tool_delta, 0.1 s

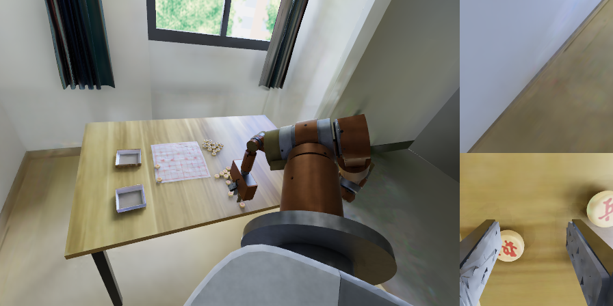R 162 730 635, -1 100 0, -35 -1 94, 32. L -660 850 -233, -58 76 29, 46 1 89, 84. Base. Head -62 45. Camera 778, 11 61 78, 98 -17 0

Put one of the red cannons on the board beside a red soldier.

R477485505500499500499 L500500500500500500499 B500500498 E501500
